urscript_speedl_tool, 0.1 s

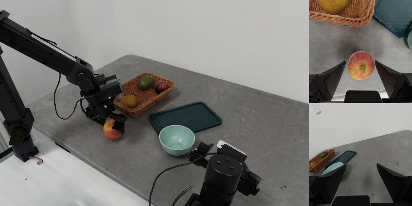R 189 460 400, 42 26 87, 84 26 -48, 87. L -156 540 607, 22 96 18, 82 -9 -56, 84. Camera 585, 0 58 82, 100 1 0

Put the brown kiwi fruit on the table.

speedl(in_tool([0.000, 0.000, 0.000, 0.00, 0.00, 0.00]), a=5) # right
rq_move(0) # right
speedl(in_tool([-0.011, -0.011, -0.097, 0.02, -0.04, -0.02]), a=5) # left
rq_move(4) # left
